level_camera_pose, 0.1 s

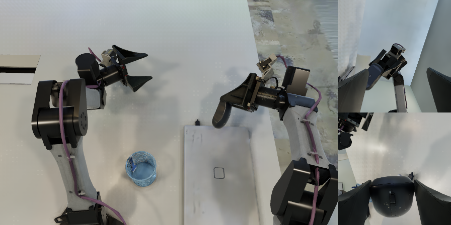R 185 681 416, -82 31 48, 47 84 26, 63. L -78 659 529, 85 5 53, -12 -95 27, 86. Camera 807, 0 88 48, 100 0 0
R546670354418531548547584526063 L480665382585505553488405527086

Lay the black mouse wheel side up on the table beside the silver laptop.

R548665354424544548565554553022 L478664385583504556488404525087
